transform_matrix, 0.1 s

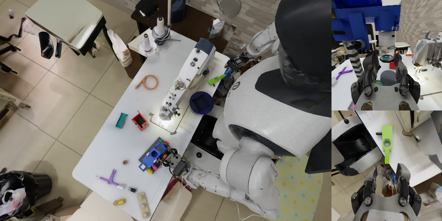R 129 -334 70, 27 44 -86, 85 -52 0, 53. L 258 321 188, 94 -12 33, -12 -99 -2, 39. Camera 237 308 1017, 12 -21 -97, -87 -50 0
right matrix: 0.446 0.854 0.270 0.129 0.731 -0.521 0.440 -0.334 0.516 0.001 -0.857 0.070; gripper: 0.053
left matrix: -0.327 -0.123 0.937 0.258 0.026 -0.992 -0.121 0.321 0.945 -0.016 0.328 0.188; gripper: 0.039

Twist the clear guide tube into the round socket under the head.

right matrix: 0.446 0.853 0.270 0.128 0.732 -0.521 0.439 -0.334 0.515 0.002 -0.857 0.070; gripper: 0.054
left matrix: -0.328 -0.124 0.937 0.258 0.027 -0.992 -0.122 0.321 0.944 -0.015 0.329 0.192; gripper: 0.000
